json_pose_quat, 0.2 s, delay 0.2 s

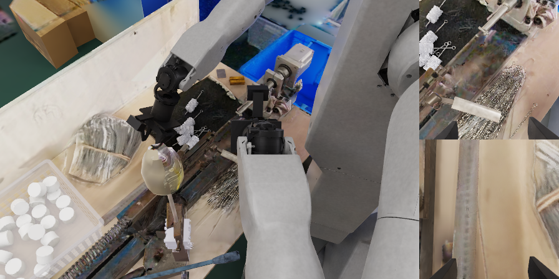R 535 71 75, 21 48 -85, 92 -40 0, 50. L 258 72 251, 20 -64 -74, -95 -31 0, 51. Camera 199 542 893, 18 -54 -82, -95 -32 0
{"right": {"position": [0.535, 0.071, 0.075], "rotation": [0.148, -0.805, -0.527, -0.230], "gripper": 0.050}, "left": {"position": [0.258, 0.072, 0.251], "rotation": [0.213, 0.755, -0.549, 0.290], "gripper": 0.051}}

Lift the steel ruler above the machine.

{"right": {"position": [0.534, 0.092, 0.067], "rotation": [0.162, -0.798, -0.527, -0.245], "gripper": 0.051}, "left": {"rotation": [0.213, 0.754, -0.549, 0.290], "gripper": 0.052}}
